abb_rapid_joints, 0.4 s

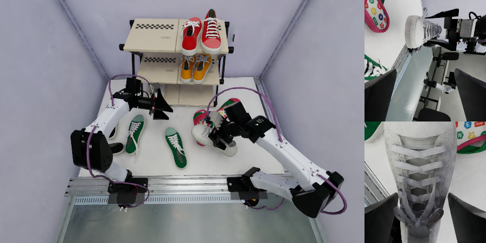R joints 31 63 59 -56 -16 -23, 186 -150 167, 26 49 -83, 86 -51 -3, 76. L joints -11 93 75 -40 69 -26, 285 86 242, 2 -96 -30, -14 -30 94, 87. Camera -113 16 849, 50 1 -86, -1 -100 -1
T_ROB_R: MoveAbsJ [31.4,63.0,59.1,-56.2,-15.9,-22.6], vmax, fine, tool0;
T_ROB_R: g_MoveTo 76.0;
T_ROB_L: MoveAbsJ [-10.6,92.6,74.9,-39.7,69.4,-26.1], vmax, fine, tool0;
T_ROB_L: g_MoveTo 87.3;

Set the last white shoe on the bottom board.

T_ROB_R: MoveAbsJ [33.1,64.6,63.1,-53.5,-20.8,-26.7], vmax, fine, tool0;
T_ROB_R: g_MoveTo 36.1;
T_ROB_L: MoveAbsJ [-13.9,95.0,76.7,-47.3,71.3,-23.4], vmax, fine, tool0;
T_ROB_L: g_MoveTo 87.9;
